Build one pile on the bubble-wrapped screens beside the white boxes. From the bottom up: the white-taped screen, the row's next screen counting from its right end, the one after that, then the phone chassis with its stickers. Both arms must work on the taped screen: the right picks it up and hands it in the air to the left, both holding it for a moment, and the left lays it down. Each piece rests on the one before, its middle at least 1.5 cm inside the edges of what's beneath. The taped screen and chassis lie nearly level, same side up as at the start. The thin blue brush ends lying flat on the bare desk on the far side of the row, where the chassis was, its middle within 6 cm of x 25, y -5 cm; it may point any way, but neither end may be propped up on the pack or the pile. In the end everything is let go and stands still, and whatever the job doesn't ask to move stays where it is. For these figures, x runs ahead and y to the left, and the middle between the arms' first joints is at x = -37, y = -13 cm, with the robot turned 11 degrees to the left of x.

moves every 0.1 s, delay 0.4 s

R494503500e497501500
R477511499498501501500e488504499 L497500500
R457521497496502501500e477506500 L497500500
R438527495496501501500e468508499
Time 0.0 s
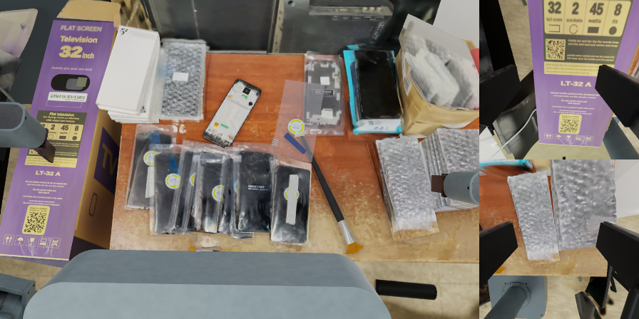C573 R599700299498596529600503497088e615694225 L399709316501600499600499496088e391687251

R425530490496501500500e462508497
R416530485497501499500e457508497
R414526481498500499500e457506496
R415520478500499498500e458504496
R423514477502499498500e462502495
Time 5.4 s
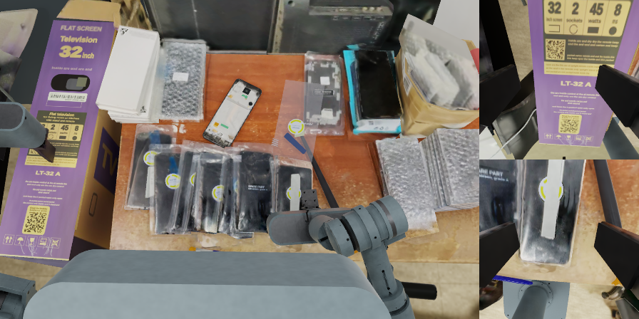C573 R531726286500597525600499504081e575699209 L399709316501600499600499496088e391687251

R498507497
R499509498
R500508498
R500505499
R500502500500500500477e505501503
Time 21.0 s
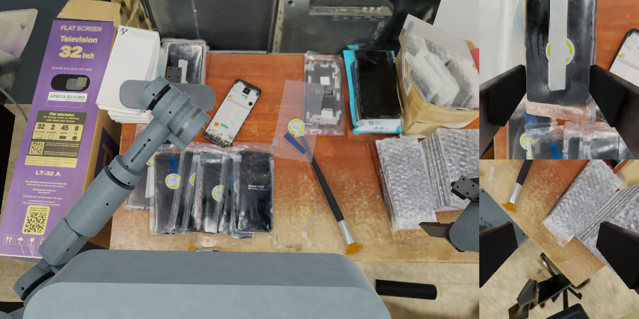C573 R588697287481597517567500574088e608694228 L469719349498592540600505495069e425684253

L501505501
L501511501
L501512500e484500507
L500510500e481499510
L498508501
L499507500
L500505500
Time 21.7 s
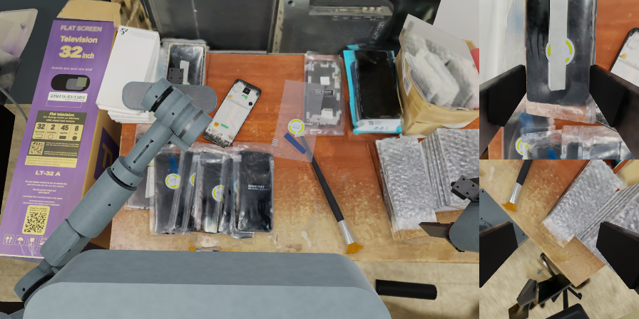C573 R588697287481597517567500574088e608694228 L469723349498592539600504496069e423684254

L500503500e488497508
L500501500500500500514e489497508
L499499501500500500512
hold
hold
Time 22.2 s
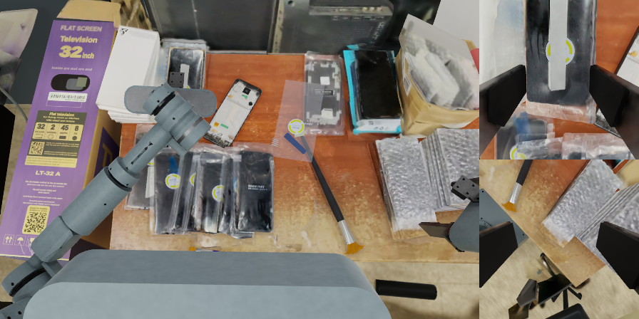C573 R588697287481597517567500574088e608694228 L470726349498592539600504496069e419684255

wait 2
L500495500
L500490500
L501487500500500500508
L501486499500500500508e496495509
L502486499e494495509
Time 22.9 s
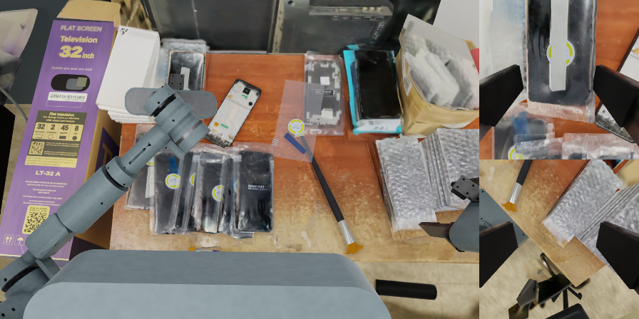C573 R588697287481597517567500574088e608694228 L469724349498592540600504496081e417683258

L502486499
L502487498
L501492499
L501498500
hold
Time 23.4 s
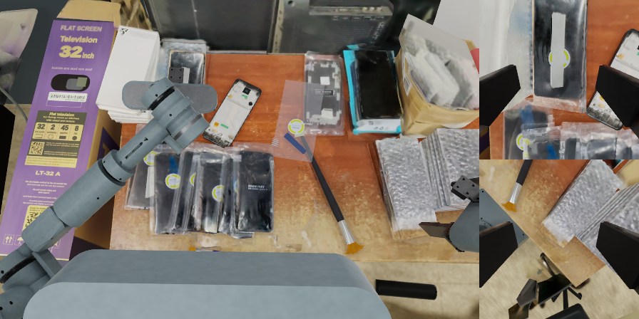C573 R588697287481597517567500574088e608694228 L469718349498592540600504496089e417681260

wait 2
L513503491498500500500e505498501
L545510465493501500500e519494503
L573515435489502502500e533489504
L580514417489502506500e543484504
L569508417491501509500e545482503
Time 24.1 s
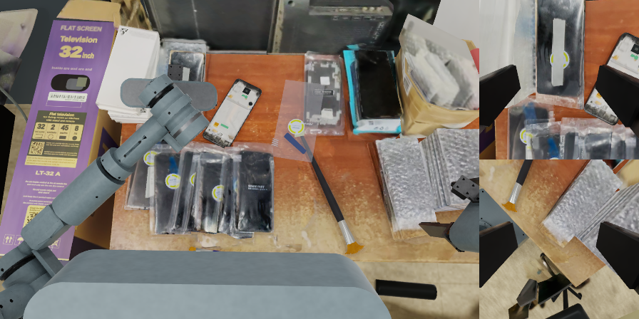C573 R588697287481597517567500574088e608694228 L472716347498592539600504497089e420680261

L549503430495500509500e539482501
L525500458498500506500e523489500
L510499485e509495500
L502499498
L500500500
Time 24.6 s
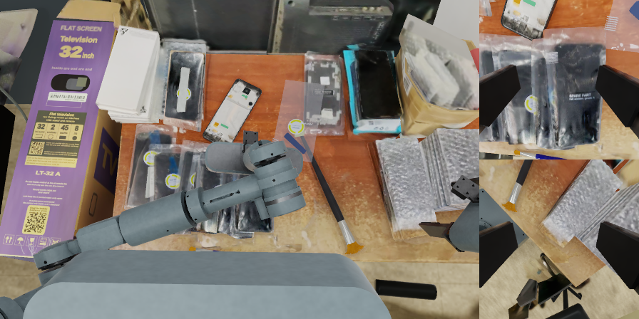C573 R588697287481597517567500574088e608694228 L506722307487597522599514495089e436674262

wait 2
L500506500
L500512500
L499509500e503508489
L499509500e504509487
L500513499
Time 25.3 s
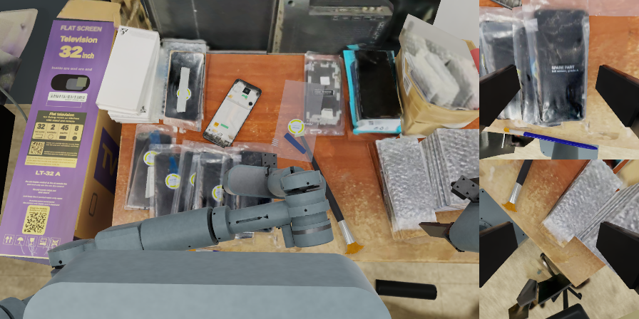C573 R588697287481597517567500574088e608694228 L508722303485596522598517495089e441672261

L500508499
L499506500
L500508500
L500507500
L500505500e502504494
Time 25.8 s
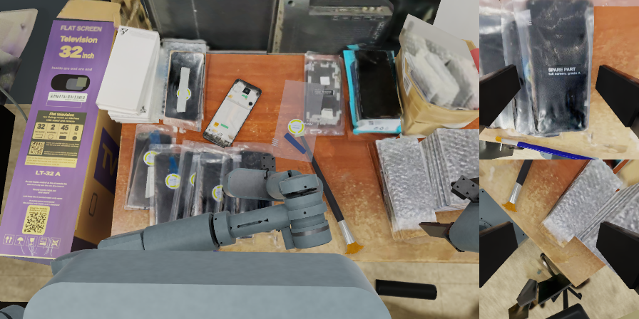C573 R588697287481597517567500574088e608694228 L508728303485596522598517495089e441674258

L499502500500500500471e502503494
L500501499500500500471
L500501499500500500488
L500500500500500500492
L500500500500500500492
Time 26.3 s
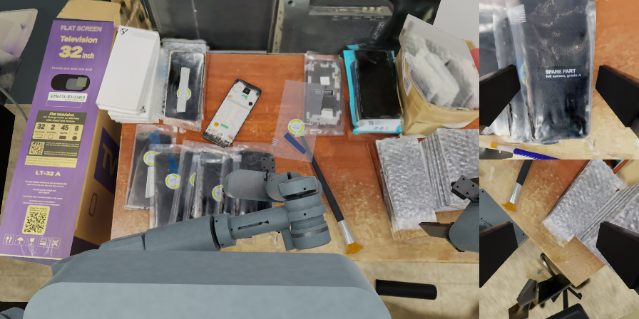C573 R588697287481597517567500574088e608694228 L508730304485596522598517495073e441675257

L500500500500500500492
L500496500
L500493500
L499490500
L498487501500500498490
L498486501
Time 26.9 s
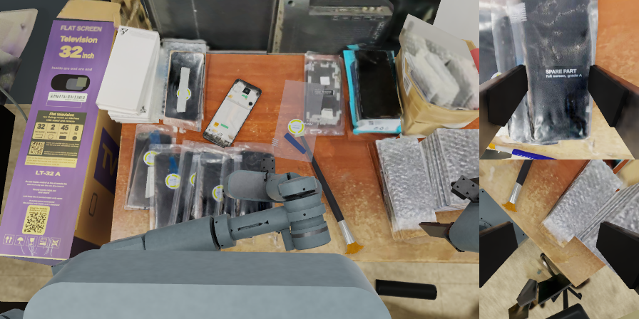C573 R588697287481597517567500574088e608694228 L508730303485596522598517495068e441675257

L498486501501500498490e502504494
L499486501e502505492
L498490500500500498490
L500495500
hold
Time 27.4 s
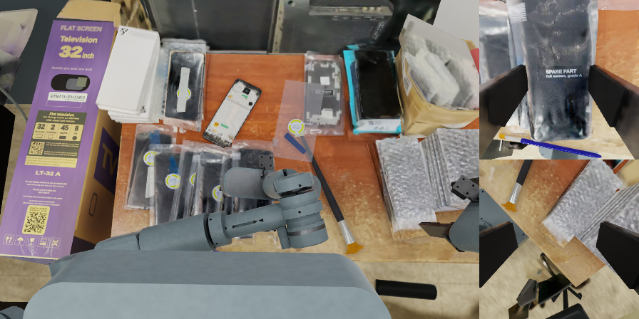C573 R588697287481597517567500574088e608694228 L506723304487596523599515495068e440675258

hold
hold
L498500506e500499502
L493498520500499499490e498497505
L485497537e496496508
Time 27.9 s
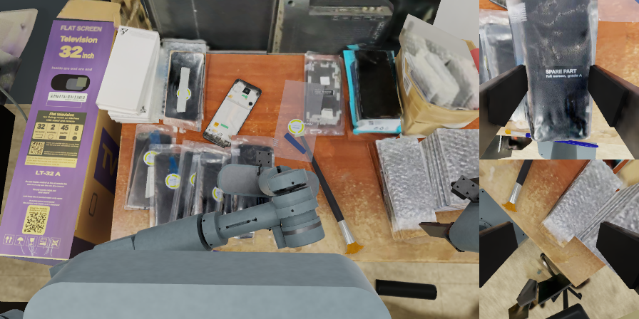C573 R588697287481597517567500574088e608694228 L507721304489597523599513494068e439675258

L476495552500498498490e494494511
L468493563501498497490e491493513
L462493566502498497490e491492514
L457493566502498497490e491491514
L455493561501499497490e492490514
L456494553501499497490e493491512
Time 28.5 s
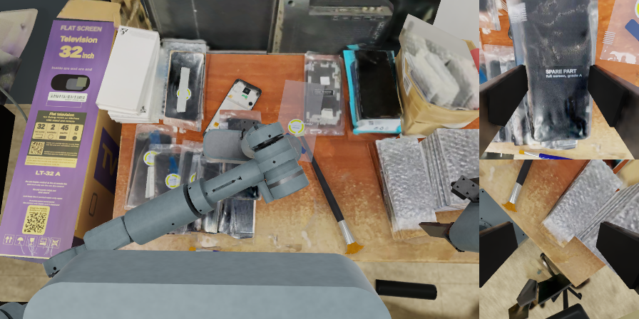C573 R588697287481597517567500574088e608694228 L497719325492597522599510495068e437673261

L461495542502499498490e494493509
L469496531e495494507
L481498518e497496505
L493498507e499499501
L498499501
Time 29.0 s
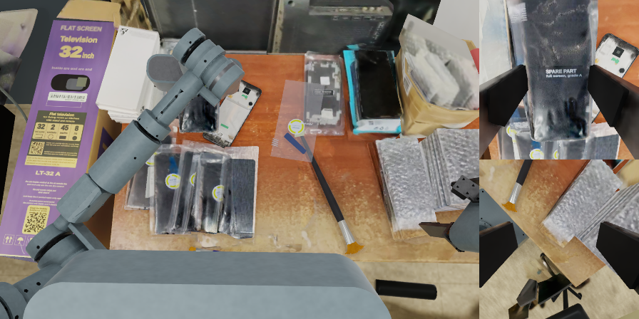C573 R588697287481597517567500574088e608694228 L474716358496597525600505497068e433669267

hold
hold
hold
L501506500
L500512500
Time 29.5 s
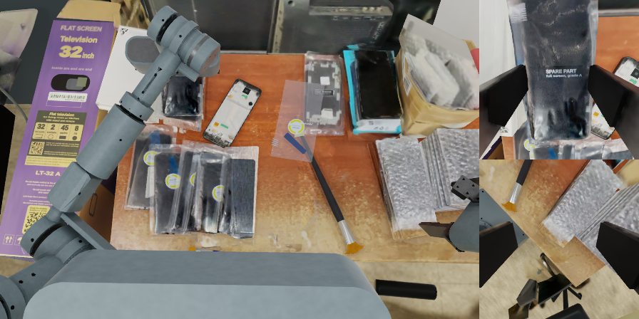C573 R588697287481597517567500574088e608694228 L470716361496597526600505498068e432668269

L499509500e485503504
L500509499e482502506
L498511501
L499508500
L500507500
L500508500e488501503
L500506499e486501505
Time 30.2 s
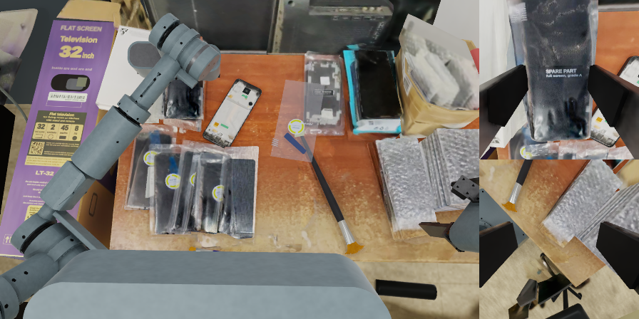C573 R588697287481597517567500574088e608694228 L470721361496596526600505498068e428669270

L498504500
L499502501501500499514
L500501500500500499514
L500500499500500500505
hold
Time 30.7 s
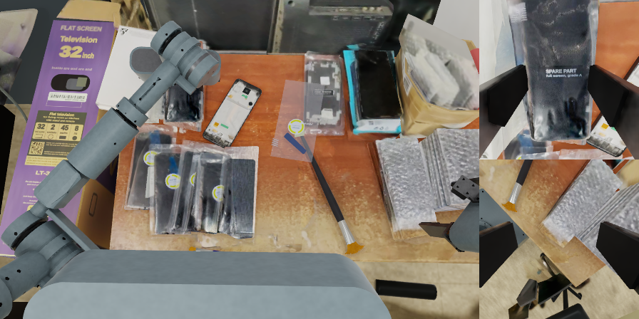C573 R588697287481597517567500574088e608694228 L470724361496596526600504498072e425669271

hold
hold
L500496500
L500491500
L501487500500500500507
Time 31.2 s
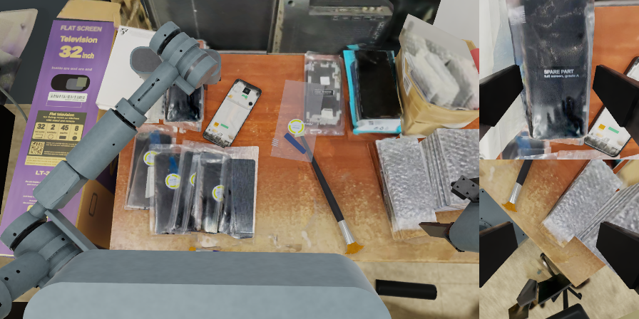C573 R588697287481597517567500574088e608694228 L471724361497596527600503498082e424669272

L502486499500500500507e495494507
L502486499e494494507
L501485499
L501489499
L501496500
hold
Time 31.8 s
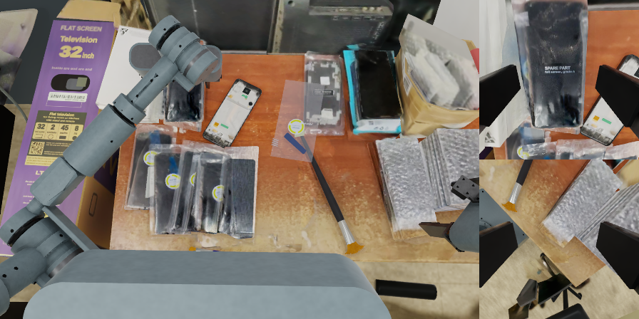C573 R588697287481597517567500574088e608694228 L471718360497597526600504498088e424668273

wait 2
L505501493e503502498
L518505473499501502500e507507492
L534509448498501505500e512512485
L545510427498502506500e516516479
L547508415498502505500e517518475
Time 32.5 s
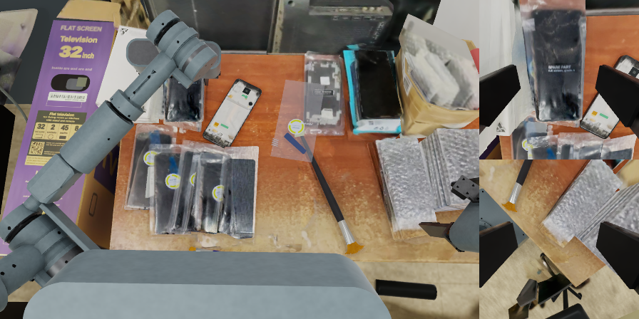C573 R588697287481597517567500574088e608694228 L471715360497596527600504498088e425668272

L545505410499502504500e517518472
L538501415499503503500e516516473
L529499430499503501500e513513477
L517499457e508508486
L506500483e502503494
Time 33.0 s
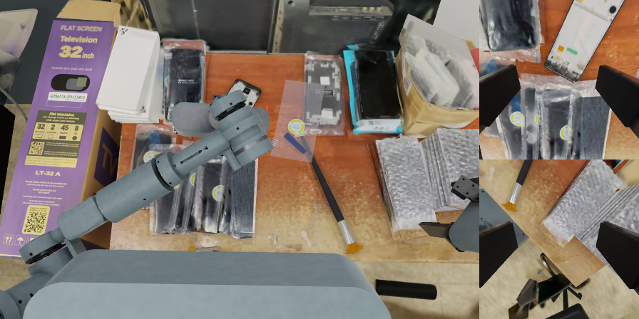C573 R588697287481597517567500574088e608694228 L492719321488596524599513496088e431675263

L501500497
hold
hold
hold
L500506500501500500488
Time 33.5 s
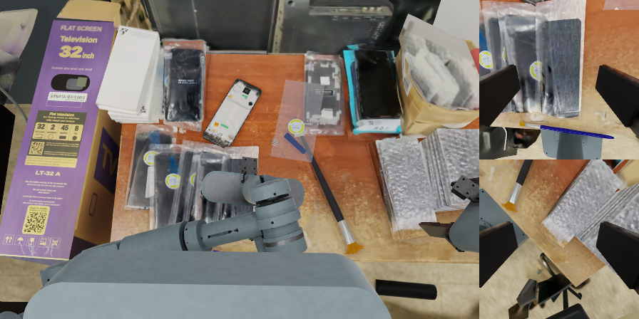C573 R588697287481597517567500574088e608694228 L500718300488596523599514493088e435679256

L500512500501500500488
L499510499e504507486
L499509499e506508484
L500513498
L500511499
L499510500
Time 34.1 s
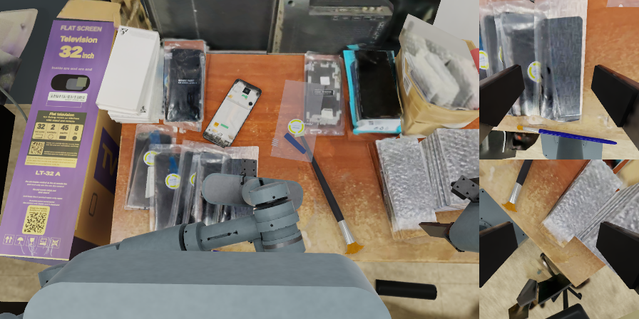C573 R588697287481597517567500574088e608694228 L499721301487596525599515494078e434680254

L499512499e503506489
L499509499e504505488
L500508498
L500509500
L499507500
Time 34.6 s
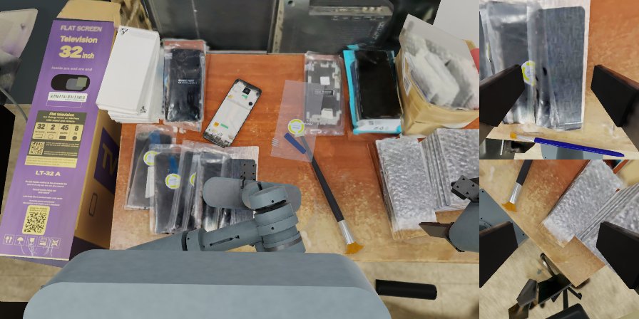C573 R588697287481597517567500574088e608694228 L499727301487596525599515494078e435683250

L500504499
L500502500500500500476e503501495
L500501500499500500476e503501495
L500501499499500500491
L500501499500500500492
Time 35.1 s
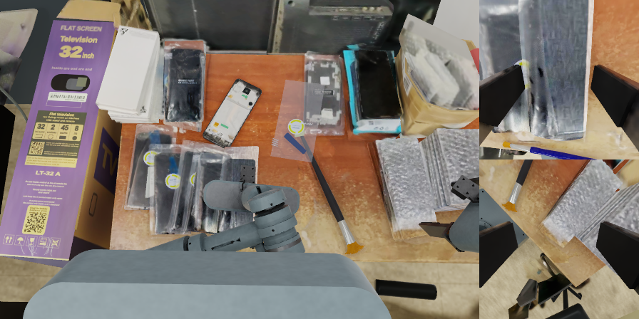C573 R588697287481597517567500574088e608694228 L500730301488596525599514494078e435684247

L500501499500500500492
L500497500
L500492500
L499489501
L498487501500500499490
L498486501
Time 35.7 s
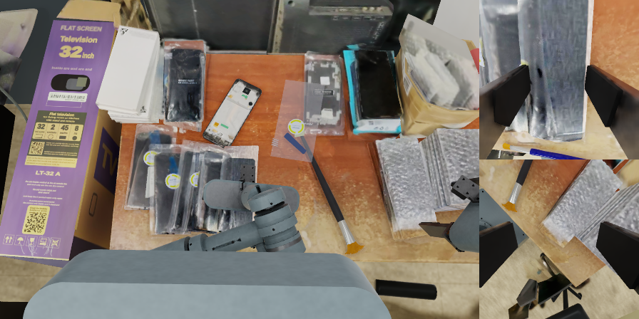C573 R588697287481597517567500574088e608694228 L499730300488596524599514494062e436684246

L498486501500500498490
L499486501
L499487501500500498490
L499491501
L499496501
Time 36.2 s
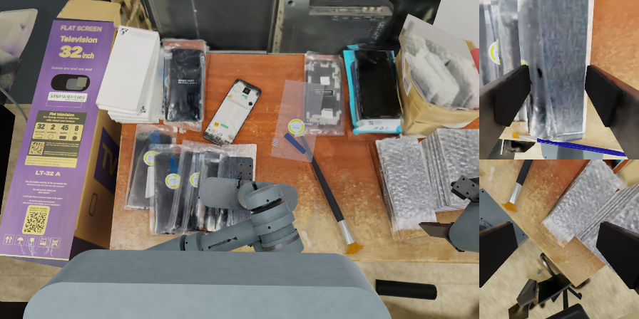C573 R588697287481597517567500574088e608694228 L498724300489597524599512494062e436684247

hold
hold
hold
L497500508e499499502
L490497530501499500490e498495510
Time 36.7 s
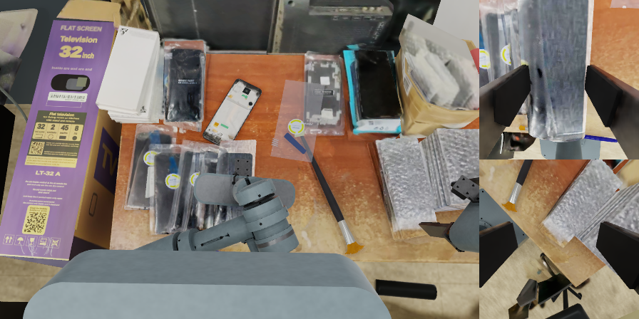C573 R588697287481597517567500574088e608694228 L498720301491597524599511494062e436683249

L480494556e497489520
L470490575502498499490e496483527
L463486584502497498490e495480530
L459483584502497498490e497476531
L458482576502497497490e497476529
L463482563502499497490e497478524
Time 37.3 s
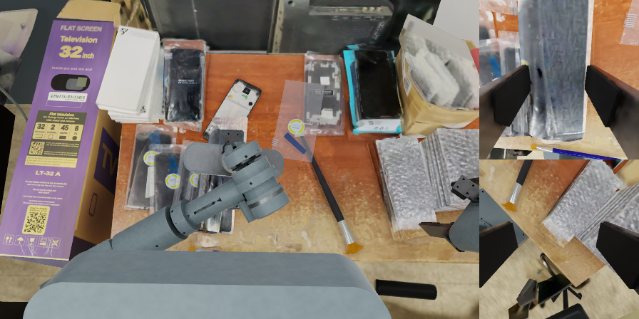C573 R588697287481597517567500574088e608694228 L491718322491597525599510495062e435679255

L471487546501499497490e499482518
L484491526e500489511
L494496510e500495505
L498499502
hold
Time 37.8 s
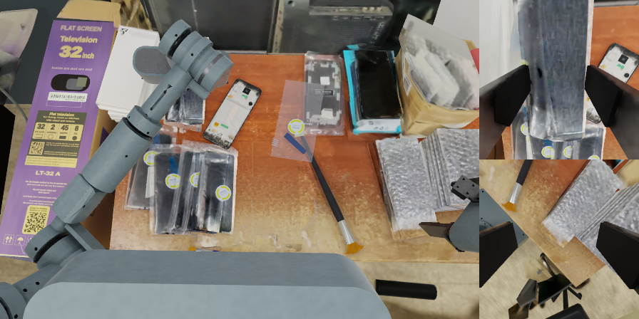C573 R588697287481597517567500574088e608694228 L471710360496596527600505498062e433669267

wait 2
L500506500
L500512500
L499509500e484503505
L500510499e481502506
L497513501
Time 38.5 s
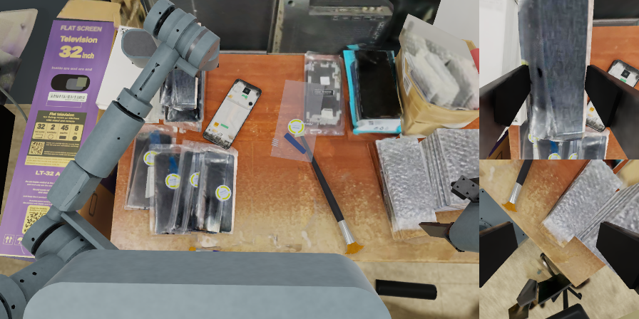C573 R588697287481597517567500574088e608694228 L471710362496596528600504498062e432667270

L499509500
L500508499
L500511500e487502503
L500509500e485501505
L497508500
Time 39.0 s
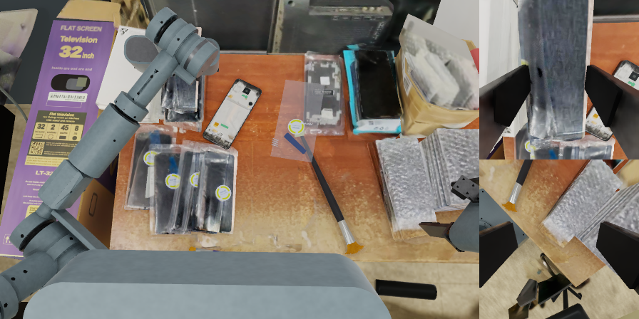C573 R588697287481597517567500574088e608694228 L470715362496596528600505498062e428668271

L499509500
L500506500
L500503499
L500503500e492500503
L500502500500500500514e492499503
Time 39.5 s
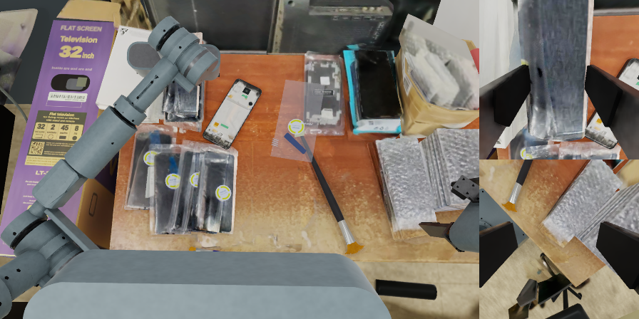C573 R588697287481597517567500574088e608694228 L470720362496596528600505498062e424669272

L498500500500500500514
hold
hold
hold
hold
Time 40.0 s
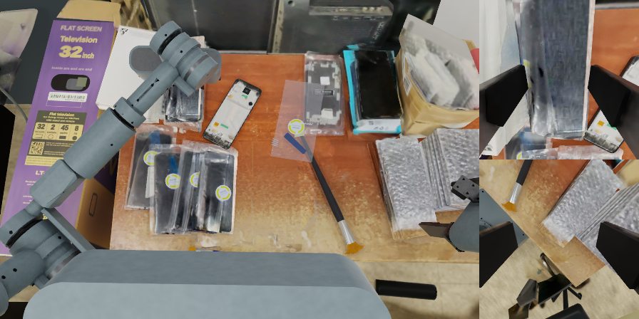C573 R588697287481597517567500574088e608694228 L471722361496596528600504498075e423669272

L500496500
L500490500
L502487499500500500513
L503487498500500500513
L502487498
L502490499
L501495500e496498503
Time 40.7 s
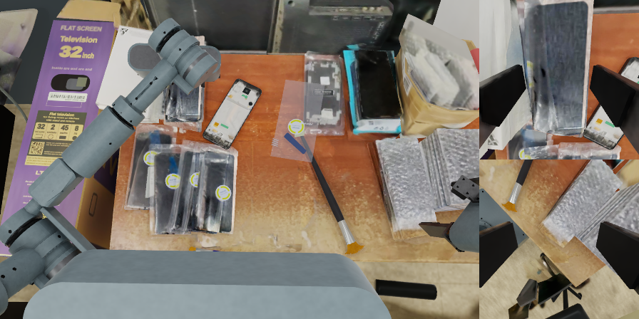C573 R588697287481597517567500574088e608694228 L470719361496596528600505498085e423668273

Le495499502
hold
hold
hold
L508501497500505500500e501501499
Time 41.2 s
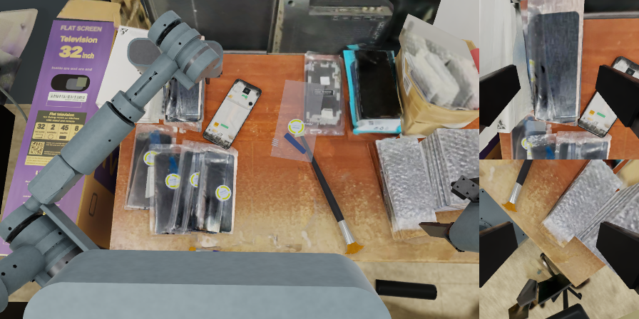C573 R588697287481597517567500574088e608694228 L471714360496596528600504498088e424667274

L528502490499515499500e507502496
L549503481499525497500e514503493
L559502476499530497500e516504491
L552501476500527497500e515502493
L536500483500518498500e510502495
L514500493500507499500e505500498
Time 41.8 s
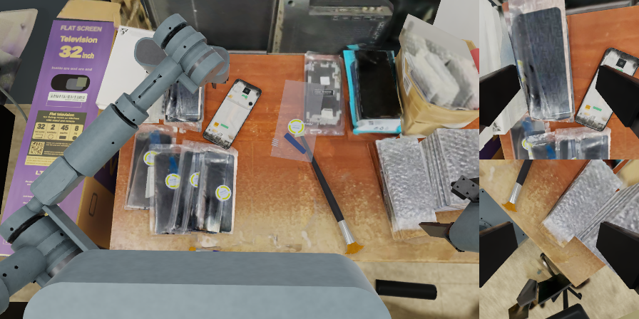C573 R588697287481597517567500574088e608694228 L485715355506596527596502471088e426667272

L503500499
hold
hold
hold
L500506499
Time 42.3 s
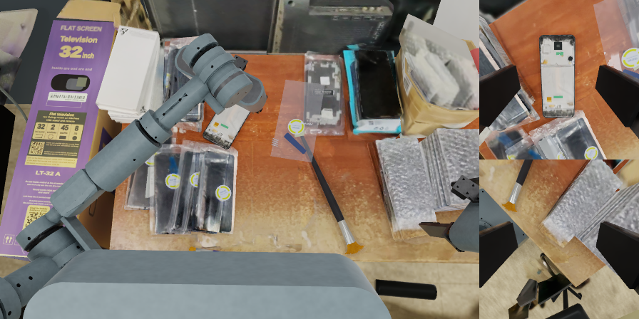C573 R588697287481597517567500574088e608694228 L498715349514596524587500450088e430669270

L500512500
L500508500
L499509499
L499512500e491500503
L499509499e491498505
L498509500
L500512501
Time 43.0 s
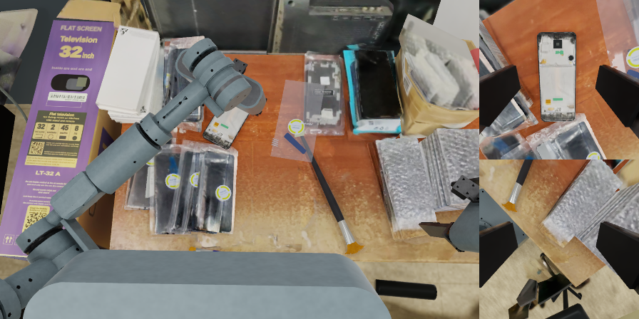C573 R588697287481597517567500574088e608694228 L498719349515596524587499450088e429669269

L499508500
L499508499
L500512500
L500509499
L499508499
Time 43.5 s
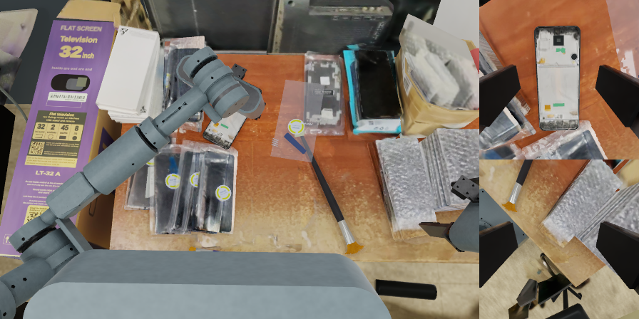C573 R588697287481597517567500574088e608694228 L498724349514596524587500450088e427670270

L500511500e495499503
L500510500e495499503
L499509499
L500506500
L500504500
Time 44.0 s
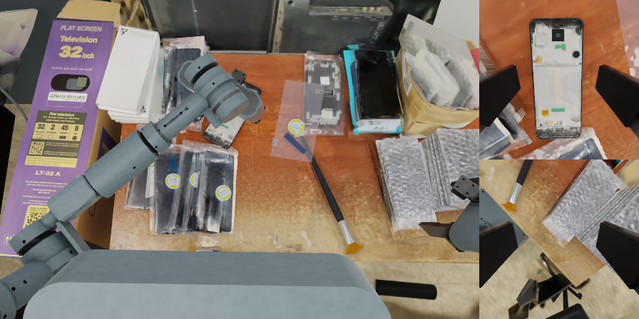C573 R588697287481597517567500574088e608694228 L498730349514596524587499450088e426671269

L500502500500500500468
L500500500500500500468
L500500500500500500485
L500500500500500500492
L500500500500500500492
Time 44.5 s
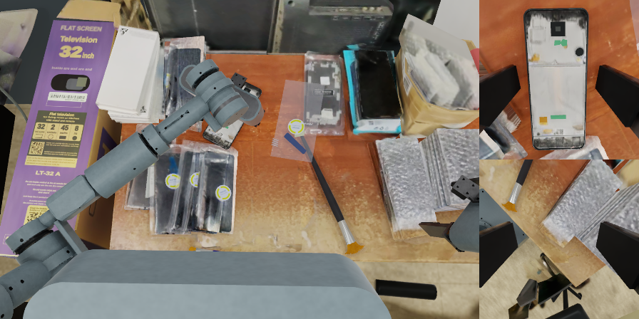C573 R588697287481597517567500574088e608694228 L498732349515596524587499450072e425671269

L500500500500500500492
L500497500
L500494500
L500489500
L500486500
L501485501
L501486501
L500486501
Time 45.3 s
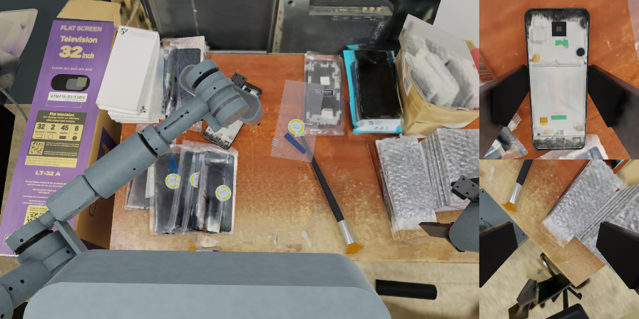C573 R588697287481597517567500574088e608694228 L497729349514596524587500450065e425671270

L500486500
L501486500
L501486501
L500485501
L500485501
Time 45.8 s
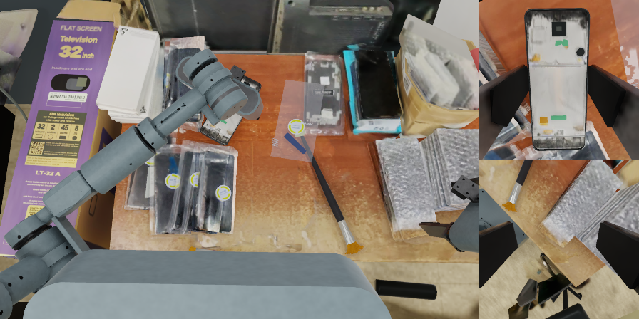C573 R588697287481597517567500574088e608694228 L497723349514596524587500450065e426669271

L500488501
L500494500
hold
hold
hold
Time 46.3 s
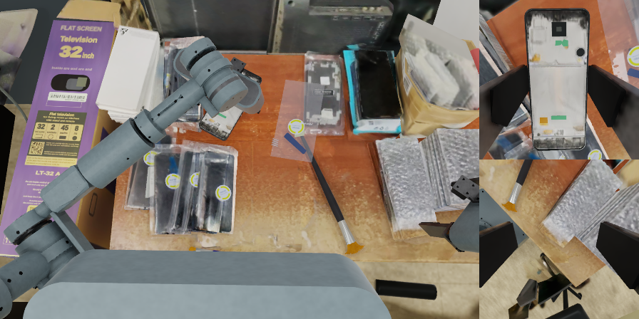C573 R588697287481597517567500574088e608694228 L497716349514596524587500450065e426668272

hold
L494498506500496500490e502499500
L475495520502485501490e505502497
L455494531504475501490e506505493
L443496531504471501490e507506490
L445499522502473501490e508505491
L462500512501481501490e505503494
